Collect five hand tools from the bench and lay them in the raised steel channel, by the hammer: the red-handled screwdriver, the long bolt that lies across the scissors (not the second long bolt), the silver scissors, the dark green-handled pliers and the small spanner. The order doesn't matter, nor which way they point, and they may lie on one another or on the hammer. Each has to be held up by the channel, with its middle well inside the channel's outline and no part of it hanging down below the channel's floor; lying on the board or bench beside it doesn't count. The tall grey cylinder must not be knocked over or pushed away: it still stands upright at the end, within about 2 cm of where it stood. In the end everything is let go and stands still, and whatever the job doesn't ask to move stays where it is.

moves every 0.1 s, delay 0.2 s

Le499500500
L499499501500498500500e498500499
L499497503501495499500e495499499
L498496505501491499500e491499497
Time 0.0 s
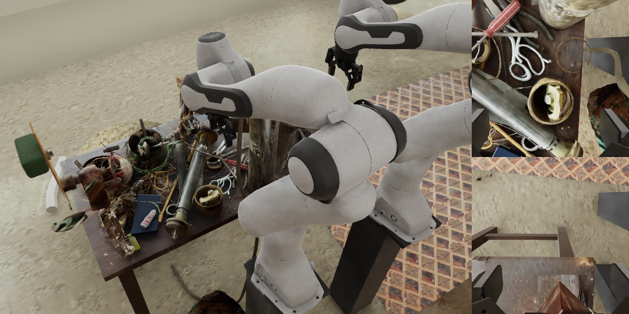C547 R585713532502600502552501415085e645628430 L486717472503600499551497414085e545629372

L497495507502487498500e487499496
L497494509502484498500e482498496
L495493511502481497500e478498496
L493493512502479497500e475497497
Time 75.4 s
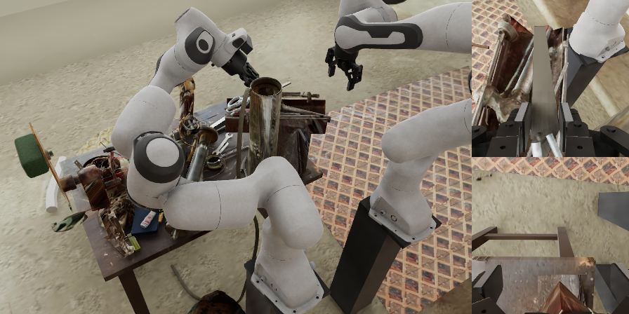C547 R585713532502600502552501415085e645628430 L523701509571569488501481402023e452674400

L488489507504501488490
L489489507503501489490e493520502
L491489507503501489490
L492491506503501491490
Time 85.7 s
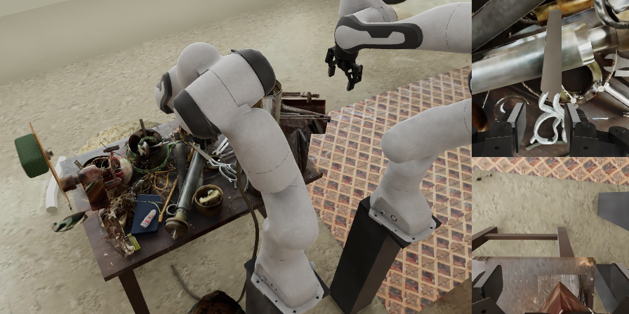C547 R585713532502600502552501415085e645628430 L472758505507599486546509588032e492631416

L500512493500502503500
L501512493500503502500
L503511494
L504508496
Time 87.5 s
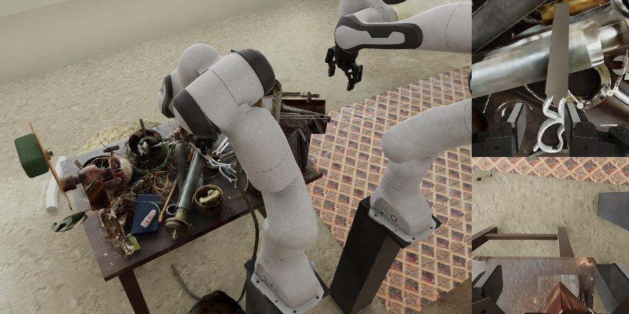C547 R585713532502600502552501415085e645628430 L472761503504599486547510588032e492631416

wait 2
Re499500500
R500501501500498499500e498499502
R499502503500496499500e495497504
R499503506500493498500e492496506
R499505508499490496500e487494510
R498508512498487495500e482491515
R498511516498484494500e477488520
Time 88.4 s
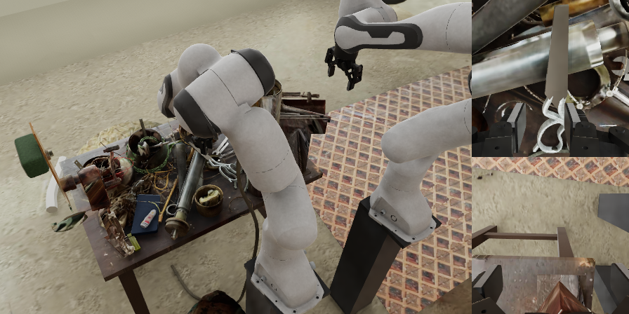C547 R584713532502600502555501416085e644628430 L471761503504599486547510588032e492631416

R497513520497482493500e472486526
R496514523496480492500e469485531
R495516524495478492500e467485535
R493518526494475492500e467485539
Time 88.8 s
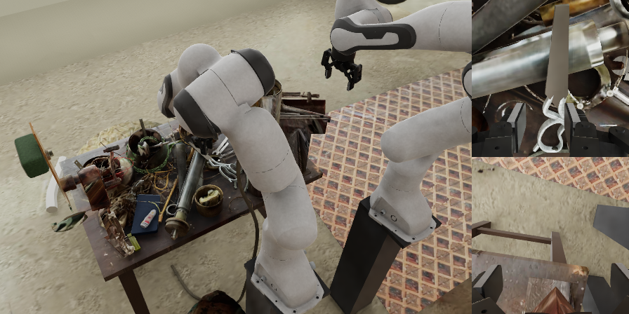C547 R584716534505600502567498426085e641627432 L472761503504599486547510588032e492631416

R493520527493473492500e466486543
R492523528492471492500e466488547
R491525528491469492500e467490550
R489528528490467493500e467492553
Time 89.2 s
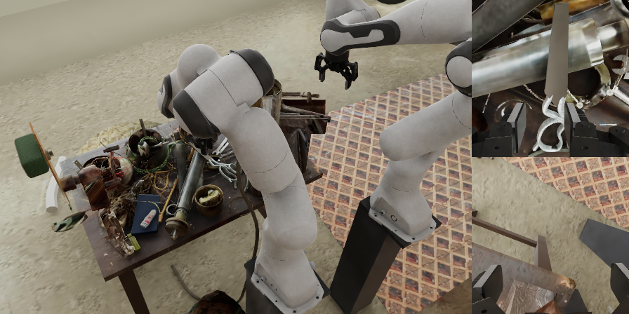C547 R582721539511599499584490447085e632623441 L472761503504599486547510588032e491631416

R487531528489466494500e469494556
R485533528488464496500e471497558
R484536527487463498500e473499561
R482538526486462499500e476503563
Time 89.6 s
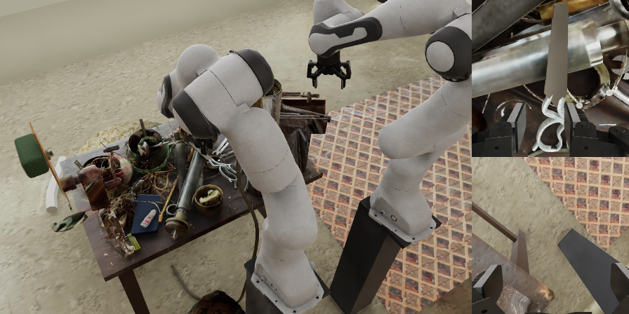C547 R579728544517598495595483475085e625622451 L472761503504599486547510588032e491631416

R481540525485462501500e478506565
R479541523484461503500e481509567
R476543522484460505500e484512568
R475543520484460507500e488516568
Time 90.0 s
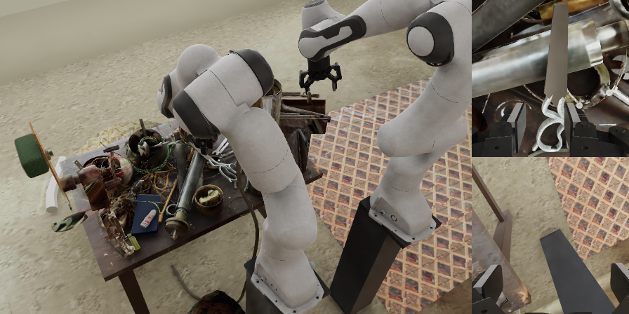C547 R574738549519598489597483515085e619622465 L472761503504599486547510588032e491631416

R472544518484460509500e491519568
R470543517484460512500e496522568
R469541517484461515500e501525567
R467540516485461517500e505528566
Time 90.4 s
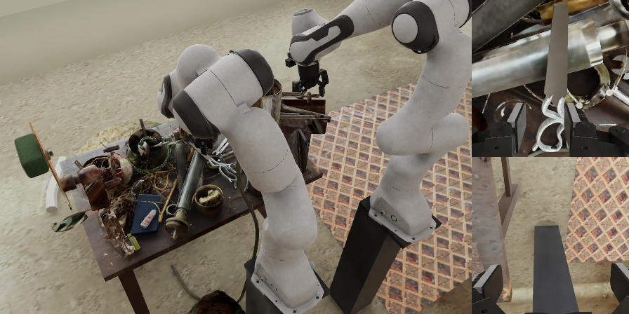C547 R567750552518597481584495555085e616625481 L472761503504599486547510588032e491631416

R466538515486462519500e508531564
R464535514487463521500e511533562
R463532514488464523500e515535560
R462528514490466525500e518537557
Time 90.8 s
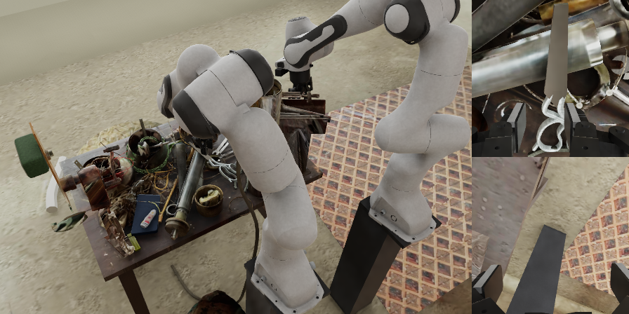C547 R558760554510596473555517582085e616631497 L472761503504599486547510588032e491631416

R462524515491468526500e520539554
R462521516493469527500e522540551
R463517517495471528500e524542547
R464513518496473528500e525543544
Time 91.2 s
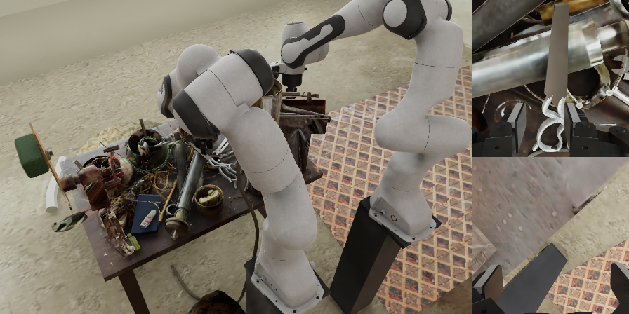C547 R548767556498594465517535592085e620639510 L472761503504599486547510588032e491631416

R465510518497475528500e526543541
R467506520499477528500e527543537
R468503521500479528500e527543534
R471501522502481528500e527543530
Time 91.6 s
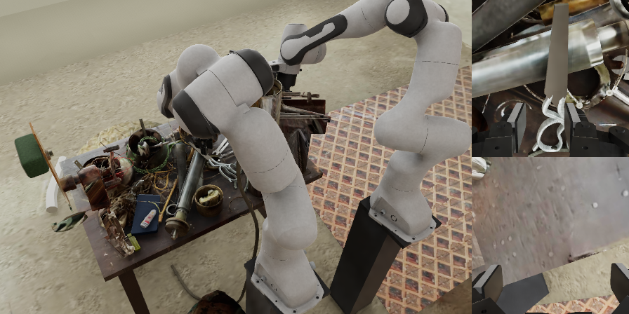C547 R539769560484590460482538591085e626648520 L472761503504599486547510588032e491631416

R473499523503482527500e526542527
R476498523503484525500e525540524
R479496523504486524500e523539522
R481496522504488522500e522537519
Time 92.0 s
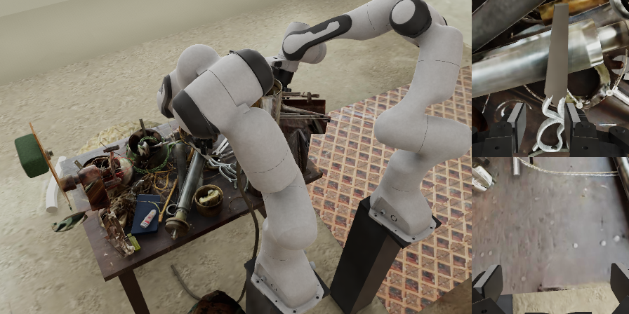C547 R531768566467584457453525585085e633657527 L472761503504599486547510588032e491631416

R484496521504490520500e521535517
R486496519504491518500e519532514
R488497517504493516500e517530512
R490498515503494513500e514526511
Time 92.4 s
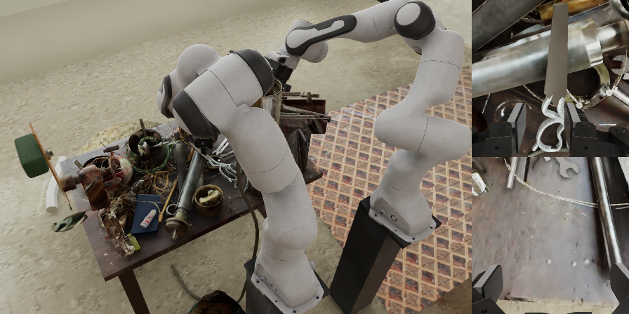C547 R527766571458580457442513581085e637663530 L472761503504599486547510588032e491631416

R492499511503495511500e512523509
R494500508502496508500e509519507
R495502505501497506500e507516506
R496503504501498504500
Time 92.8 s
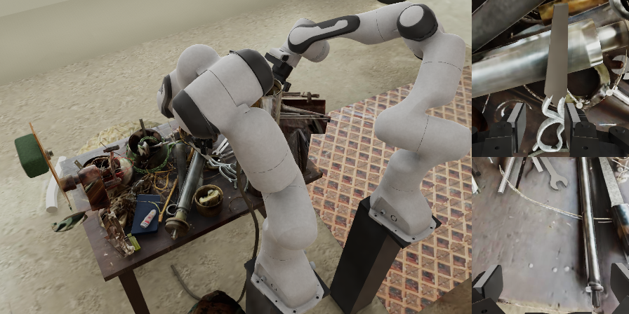C547 R525764575451576457437503578085e640667532 L472761503504599486547510588032e491631416

R497503503500499503500
R497503503
R497504502
R498504502
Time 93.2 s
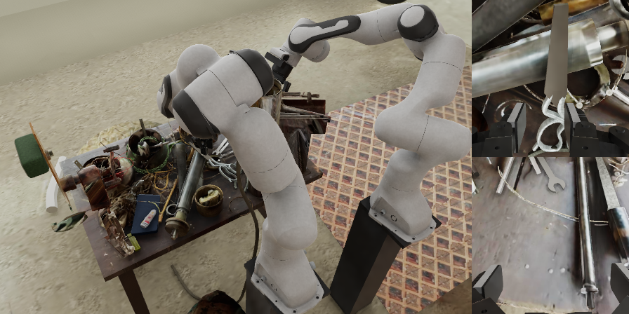C547 R525764575450575458437502577085e641668532 L472761503504599486547510588032e491631416

R498503501
R499502501
hold
hold
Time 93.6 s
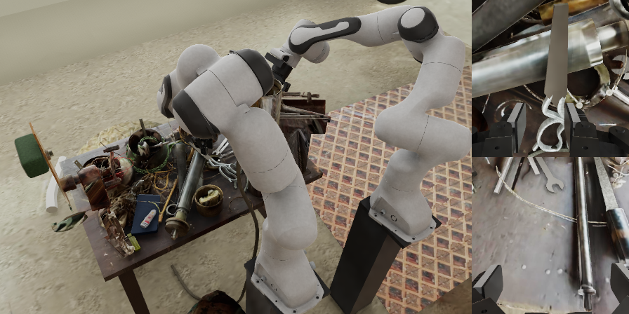C547 R524765576449574457436500577085e642671533 L472761503504599486547510588032e491631416

hold
R501498499
R501499499
R502500499
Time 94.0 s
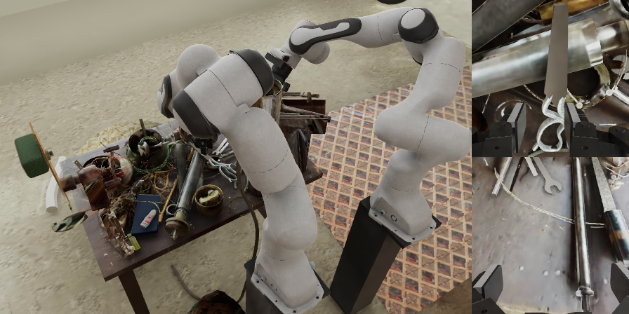C547 R524765576448573457436500577085e642672534 L472761503504599486547510588032e491631416

R503500499
R503500499
R503500499
R495501493500497499460
R488501486500495499460
R473502475499490500460
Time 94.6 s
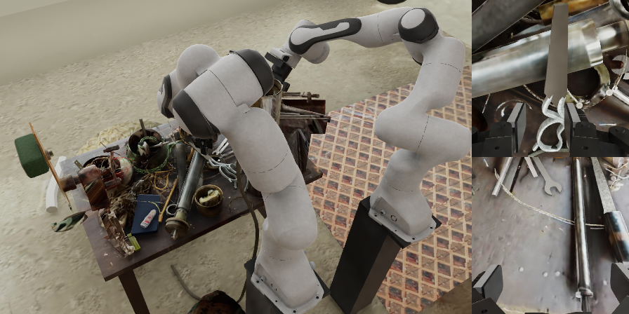C547 R524764576448573457436500577084e642672534 L472761503504599486547510588032e491631416

R461503467498487502460
R448506459498484503470
R441508455497483504482
R437514453496482505495
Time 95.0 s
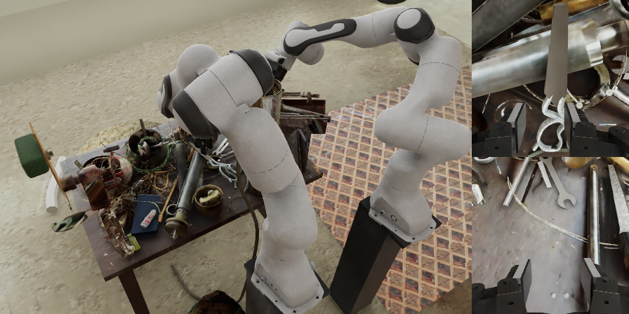C547 R518764568453573451429501570034e637672535 L472761503504599486547510588032e491631416

R437518454495483506500
R442526459495485505500
R448532463495487505500
R460535473496490504500
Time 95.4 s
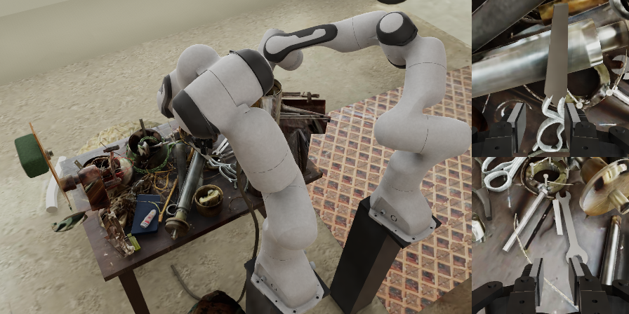C547 R501766552461571441417501556022e624677537 L472761503504599486547510588032e491631416

R470535481496493503500
R482525493497497502500e484533504
R490515500498499502500e493524503
R495507504
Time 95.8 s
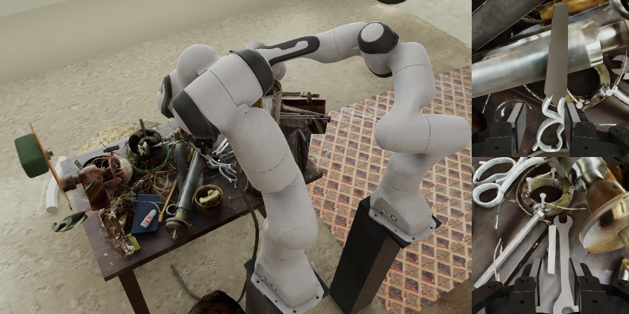C547 R490775542467569435411500546022e613686538 L472761503504599486547510588032e491631416

R495501503
R495498502
R495498500
R496499499
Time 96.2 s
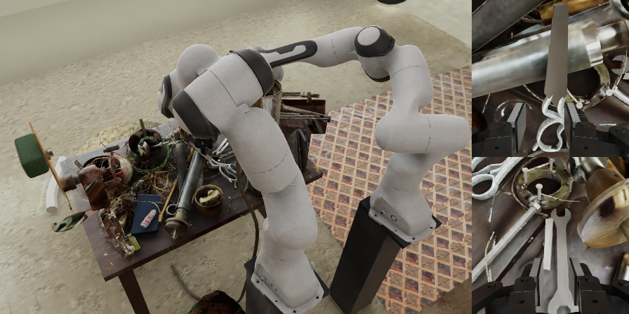C547 R489778542467568435411500546022e612690538 L472761503504599486547510588032e491631416

R497501499
R498502499
R499502500
hold
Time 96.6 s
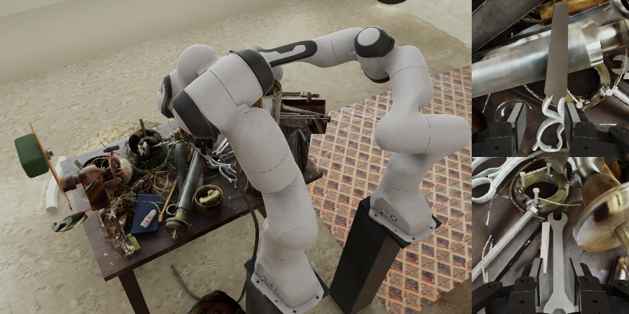C547 R488777542466567434411500546022e611691539 L472761503504599486547510588032e491631416

hold
hold
hold
hold
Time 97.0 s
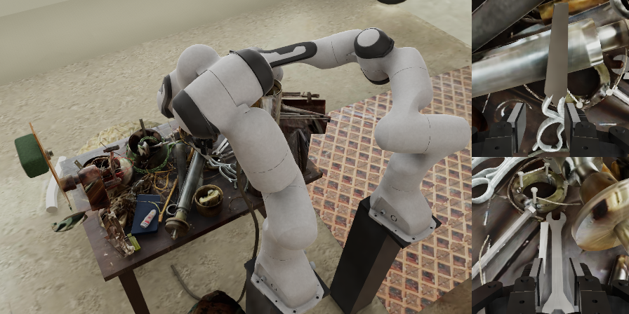C547 R487778542465567434411500546022e612692539 L472761503505599486547510588032e491631416

hold
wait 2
R499503499502499498500
R496505499503499496500
R495507499503499496500
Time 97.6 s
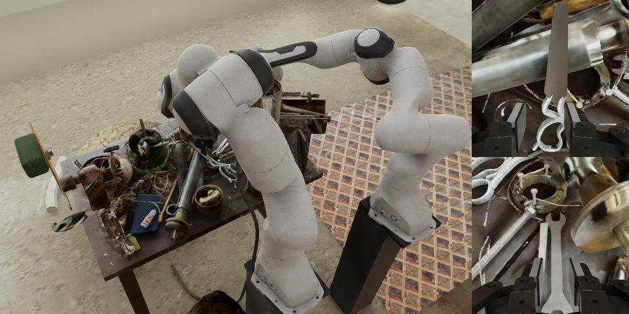C547 R487777542465567434411499546022e611692539 L472761503505599486547510588032e491631416

R495508500503499496500
R496510501502500496500
R498511502502501497500
R499511502501501497500
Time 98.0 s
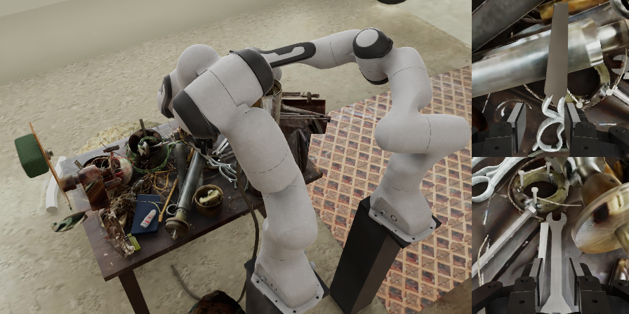C547 R487778542467568434410499544022e610692539 L472761503505599486547510588032e491631416

R500512502
R499511502e497508500
R498511501e498509501
R497510500
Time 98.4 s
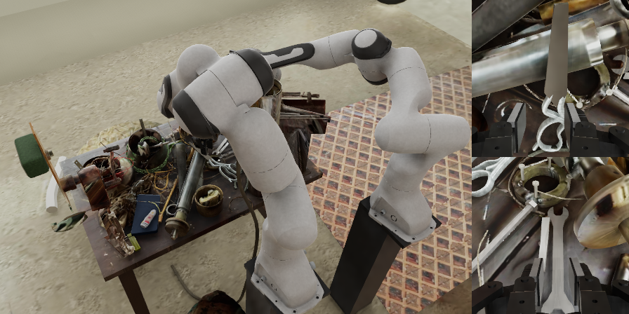C547 R487780542468569435410500544022e610692538 L472761503505599486547510588032e491631416

R495508500
R495507500499503499500
R495506500499503499500
R495506500
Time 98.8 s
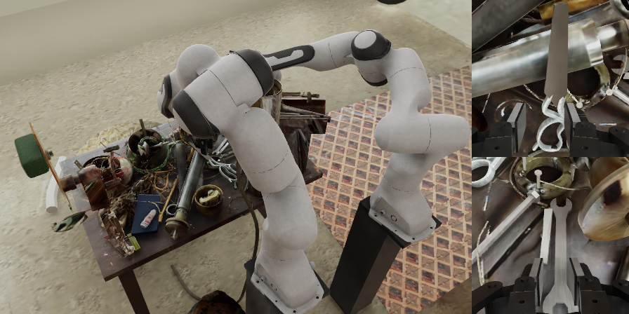C547 R488783542469570435410500543022e610694539 L472761503505599486547510588032e491631416

R494507500
R494506500
R494505501
R494505501
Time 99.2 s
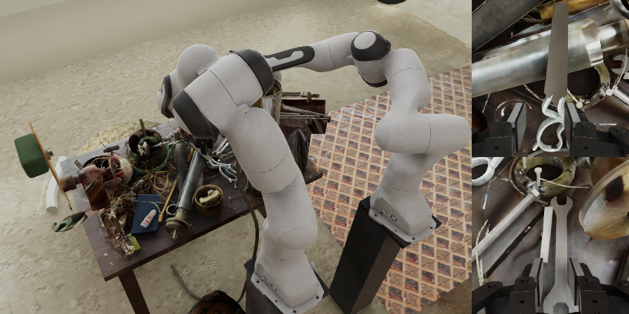C547 R488784542469570435410500543022e610694539 L472761503505599486547510588032e491631416

R494504501
R494504501
R494504500
R494503500
R495503500
R496502500
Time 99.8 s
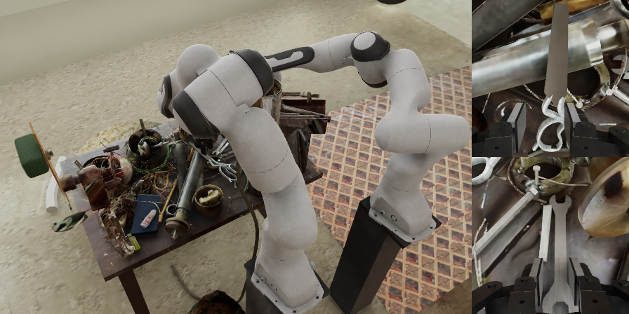C547 R488784542469569435410501544022e609695539 L472761503505599486547510588032e491631416

hold
hold
hold
R501501500500500500478
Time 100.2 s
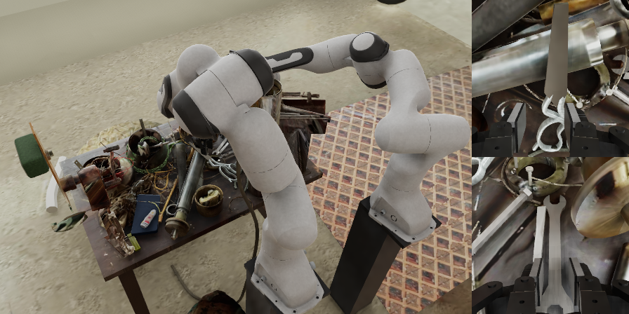C547 R486785542468569436411501545022e609696539 L472761503505599486547510588032e491631416

R501501500500500500478
R501502500500499500481
R502502499500499500490
R502502499500499500490
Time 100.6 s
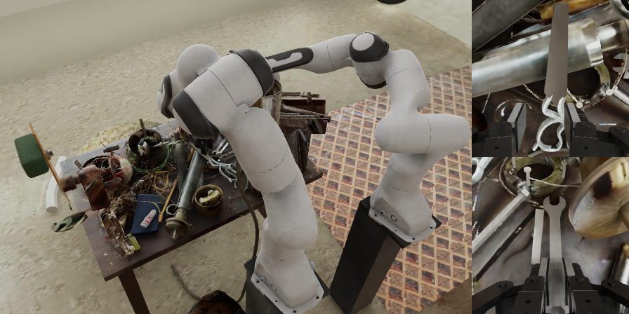C547 R486784542468569436411501546010e609696539 L472761503505599486547510588032e491631416

R502502499500499500490
R502502499
R502502499
R502502499
R502502499
R502502499
R502502499
R502502500
R502502500
R502502500
R502502500
R502502500
R502498500
R502495500
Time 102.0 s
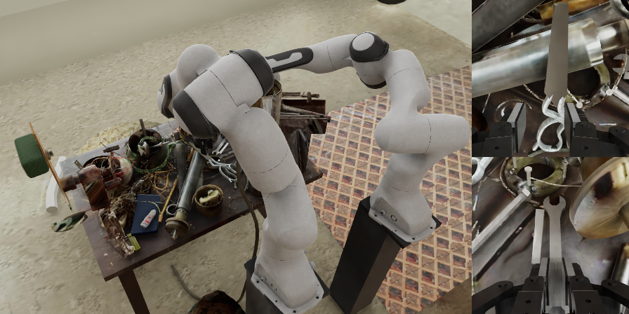C547 R486784542468569436411501545010e609696539 L472761503504599486547510588032e491631416

R503493502
R504491504
R509486508
R513482511
R525467515501501499490
R536453518501502498490
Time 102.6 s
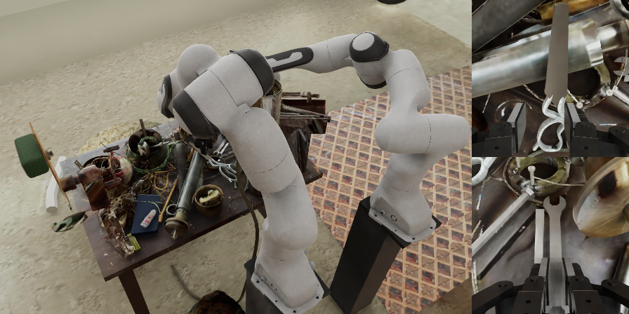C547 R488784542469569435410502544010e610695539 L472761503504599486547510588032e492631416

R544433522502506496490
R548418521504510494490
R546409518504516492490
R542406513504520490490e554421478
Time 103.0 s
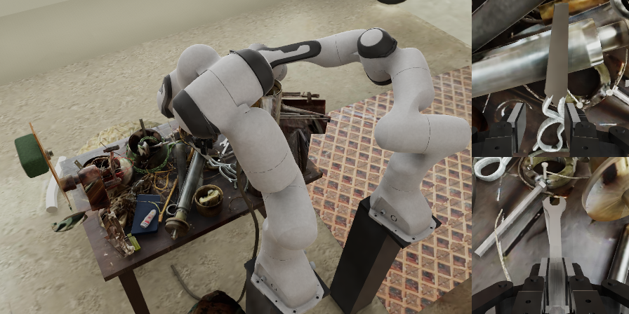C547 R495777550468570436412502547010e616691539 L472761503504599486547510588032e492631416

R536406505502523489490
R530408499501526488490
R524411487501529489490
R521414477501531489490
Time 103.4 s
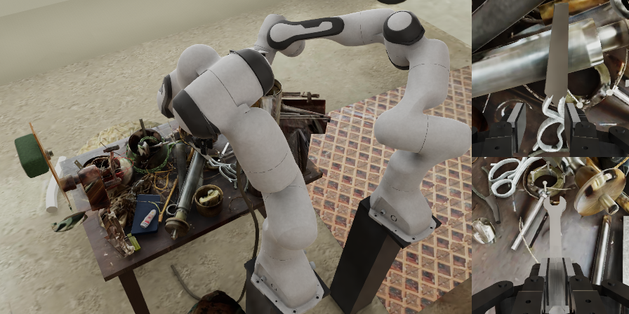C547 R507748560462575446424507564010e632672534 L472761503504599486547510588032e492631416

R520421461500533489490
R521429450500534489490
R520442437499536489490
R519454430498538489490
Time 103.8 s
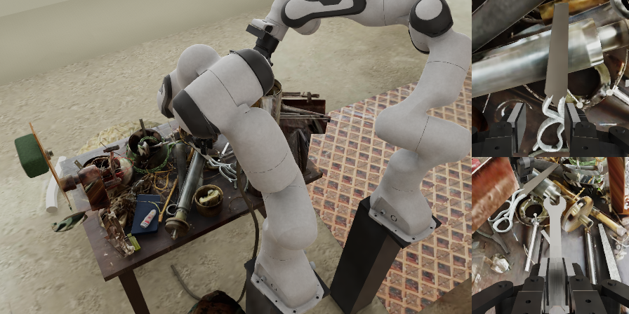C547 R509722557452577457443510581010e642655524 L472761503504599486547510588032e492631416

R516475426497539490490
R512493425496540491490
R507515431494540492490
R504529437492539494490
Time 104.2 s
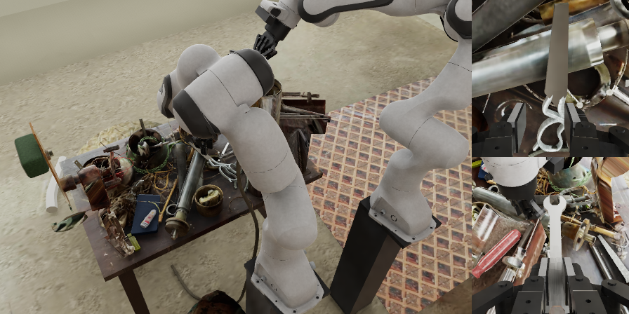C547 R512699540443579475474511596010e652638503 L472761503504599486547510588032e492631416

R503545449491537494490
R503555459491535494490
R504559473493530494490
R505559483494526494490
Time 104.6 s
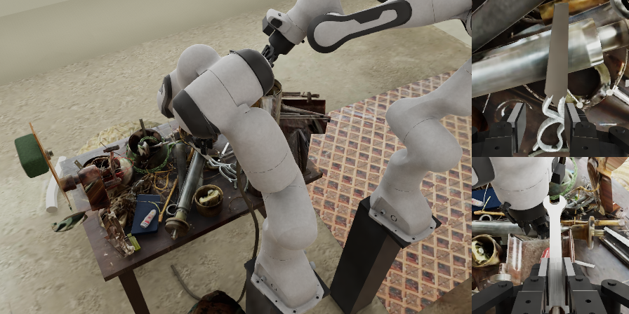C547 R511697521439579492508516598010e656631485 L472761503504599486547510588032e492631416

R506550493495519494490
R507541498496513494490
R507533500496509495490
R507528500496508496490
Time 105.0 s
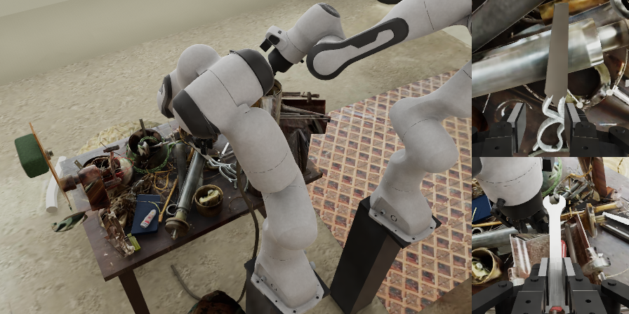C547 R510705516439579502527519594010e653627478 L472761503504599486547510588032e492631416

R507526498496507496490
R506527498496507496490
R505525497497505496490
R503519498498503497490
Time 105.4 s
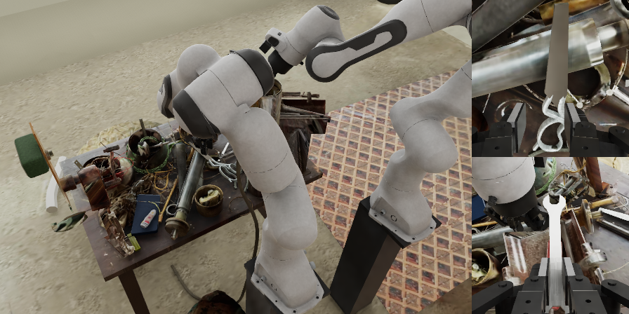C547 R511707516441580503531520593010e651626477 L472761503504599486547510588032e492631416

R500511499
R499502500
R499497500
R499495500
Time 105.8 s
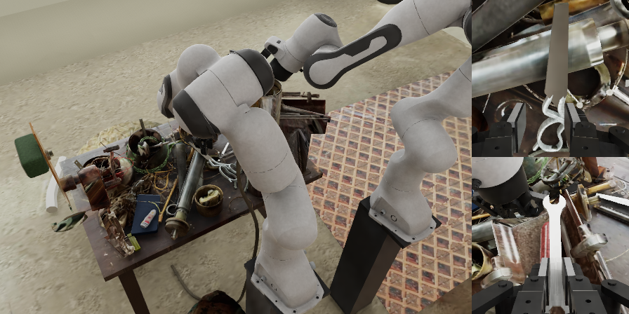C547 R512714516444582503535520592010e648625476 L472761503504599486547510588032e492631416

R500494500
R500495500
R500495500
R500495499
R501496499
R501498498
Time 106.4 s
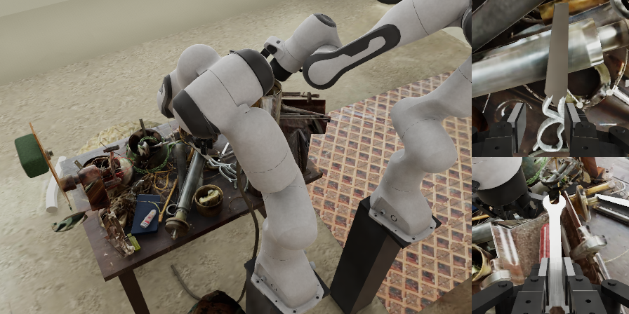C547 R512714516443582504535520591010e647625475 L472761503504599486547510588032e492631416

R502499497
R502500497
R501500498
R501501498
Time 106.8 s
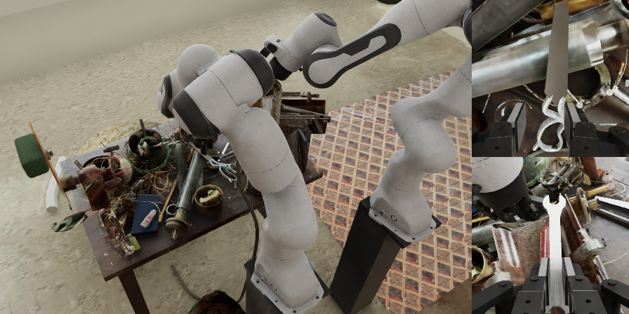C547 R511713516443582504535520591010e648625475 L472761503504599486547510588032e492631416

hold
hold
hold
R501507498500500499490
